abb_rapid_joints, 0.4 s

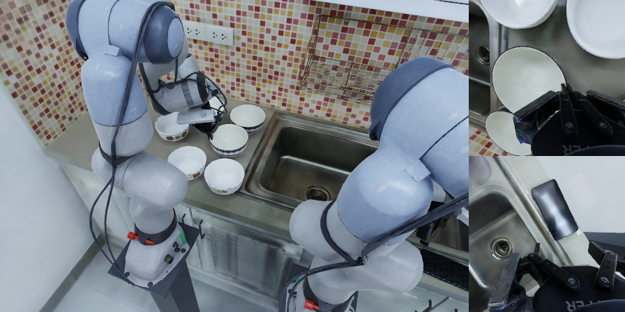R joints -10 -14 -31 -162 -43 144 -62, 256 -506 96, -15 -24 -96, -85 52 0, 88. L joints -7 2 13 -151 -28 153 16, 431 277 71, 5 -20 -98, -26 94 -21, 4. Camera -364 -148 903, 64 26 -73, 37 -93 -1
T_ROB_R: MoveAbsJ [-9.9,-14.4,-30.9,-162.0,-42.9,144.3,-62.4], vmax, fine, tool0;
T_ROB_R: g_MoveTo 87.9;
T_ROB_L: MoveAbsJ [-7.3,2.2,13.2,-150.7,-27.9,152.6,15.6], vmax, fine, tool0;
T_ROB_L: g_MoveTo 4.4;

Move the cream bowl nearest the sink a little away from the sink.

T_ROB_R: MoveAbsJ [-16.7,-4.9,-35.9,-162.8,-62.9,160.0,-66.8], vmax, fine, tool0;
T_ROB_L: MoveAbsJ [-4.2,-2.5,14.5,-150.1,-21.6,147.4,13.5], vmax, fine, tool0;
T_ROB_L: g_MoveTo 0.0;
